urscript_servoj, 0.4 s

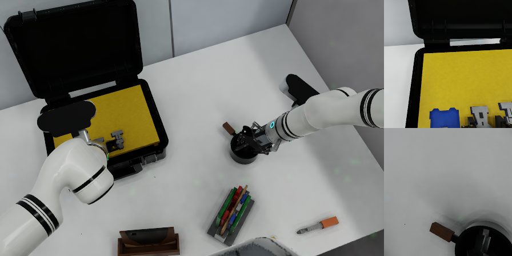R joints 41 81 -163 -51 -69 -20 233, 409 -252 40, 32 25 -91, -71 -57 -41, 18. L joints -56 -110 136 62 -19 -59 -71, 491 91 117, 55 -1 -84, -2 -100 0, 35. Camera 90 12 841, 45 -17 -88, -35 -94 0
servoj([0.7125, 1.4213, -2.8492, -0.8981, -1.2083, -0.3554, 4.0691]) # right
rq_move(183) # right
servoj([-0.9844, -1.9126, 2.3690, 1.0784, -0.3267, -1.0244, -1.2318]) # left
rq_move(111) # left

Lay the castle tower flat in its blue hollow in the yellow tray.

servoj([0.7125, 1.4204, -2.8419, -0.8948, -1.2046, -0.3614, 4.0604]) # right
rq_move(174) # right
servoj([-0.9792, -1.9111, 2.3694, 1.0824, -0.3247, -1.0264, -1.2341]) # left
rq_move(104) # left
